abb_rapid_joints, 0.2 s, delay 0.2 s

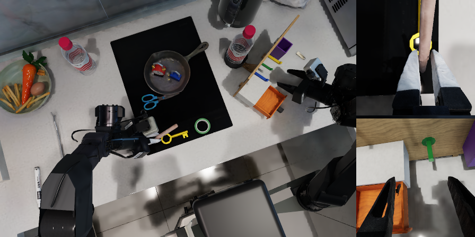R joints -34 103 -22 -50 55 -26, 339 -387 102, 75 43 -51, 42 -90 -14, 51. L joints -25 119 -76 21 -36 60, 324 60 68, -16 -67 -73, -98 3 18, 9. Camera 230 24 906, 15 -6 -99, -38 -93 0
T_ROB_R: MoveAbsJ [-34.2,102.6,-21.9,-49.7,55.3,-26.4], vmax, fine, tool0;
T_ROB_R: g_MoveTo 50.8;
T_ROB_L: MoveAbsJ [-25.2,119.4,-76.0,20.9,-36.1,59.8], vmax, fine, tool0;
T_ROB_L: g_MoveTo 8.9;

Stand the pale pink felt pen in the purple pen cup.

T_ROB_R: MoveAbsJ [-25.0,95.9,-11.4,-58.1,48.3,-14.9], vmax, fine, tool0;
T_ROB_R: g_MoveTo 49.5;
T_ROB_L: MoveAbsJ [-29.0,124.7,-80.8,11.9,-42.3,49.6], vmax, fine, tool0;
T_ROB_L: g_MoveTo 0.0;
